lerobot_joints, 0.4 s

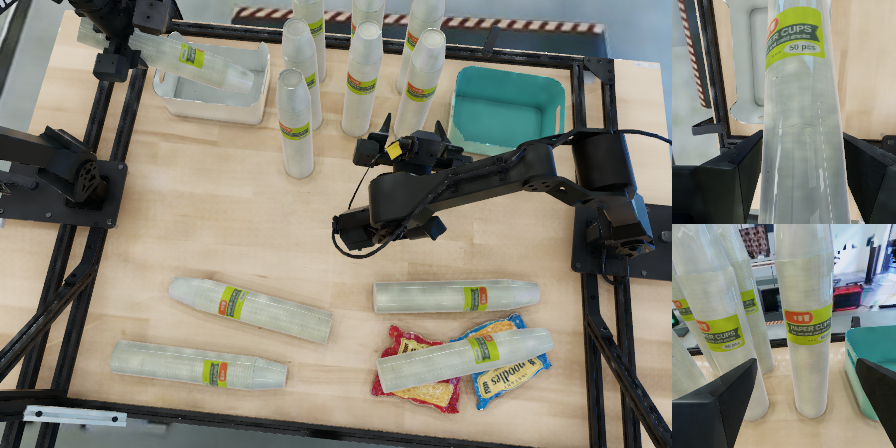R joints 8 124 89 -85 75 128, 117 -93 156, 98 0 -22, -3 -99 -11, 73. L joints 64 71 67 -75 4 66, 197 344 182, 14 -13 -98, -99 5 -15, 50. Camera -297 2 891, 31 1 -95, 9 -100 1
{"right_j1.pos": 7.9, "right_j2.pos": 124.4, "right_j3.pos": 88.6, "right_j4.pos": -85.3, "right_j5.pos": 74.7, "right_j6.pos": 128.4, "right_grip.pos": 91, "left_j1.pos": 63.6, "left_j2.pos": 71.2, "left_j3.pos": 66.6, "left_j4.pos": -74.8, "left_j5.pos": 3.6, "left_j6.pos": 65.7, "left_grip.pos": 62}

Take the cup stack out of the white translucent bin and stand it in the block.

{"right_j1.pos": 16.4, "right_j2.pos": 121.0, "right_j3.pos": 93.4, "right_j4.pos": -75.8, "right_j5.pos": 67.5, "right_j6.pos": 145.1, "right_grip.pos": 92, "left_j1.pos": 16.7, "left_j2.pos": 57.8, "left_j3.pos": 56.5, "left_j4.pos": -73.1, "left_j5.pos": -11.8, "left_j6.pos": 39.3, "left_grip.pos": 12}
